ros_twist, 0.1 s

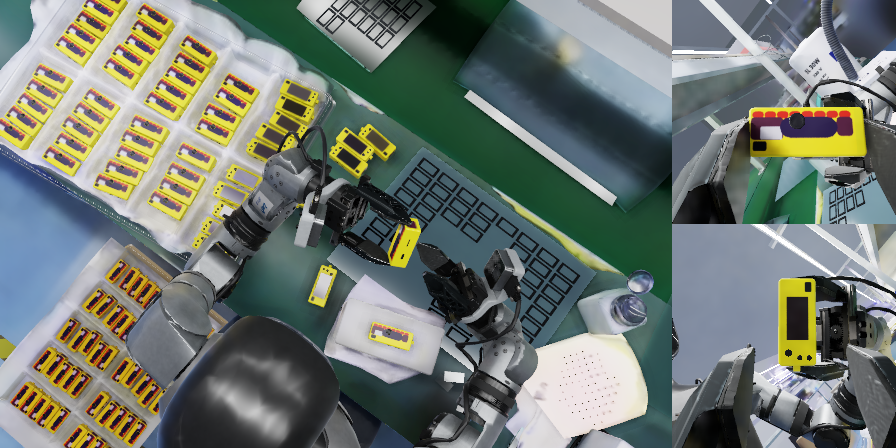R 255 -49 187, -2 81 58, 56 49 -67, 50. L 250 -1 215, 0 -96 27, -68 -20 -70, 60. Camera 117 -8 937, 14 11 -98, 59 -81 0

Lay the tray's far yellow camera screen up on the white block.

right_twist: {linear: {x: 0.005, y: 0.072, z: 0.059}, angular: {x: 0.00, y: 0.00, z: 0.00}}
right_gripper: {position: 0.050}
left_twist: {linear: {x: 0.000, y: 0.000, z: 0.000}, angular: {x: 0.00, y: 0.00, z: 0.00}}
left_gripper: {position: 0.045}
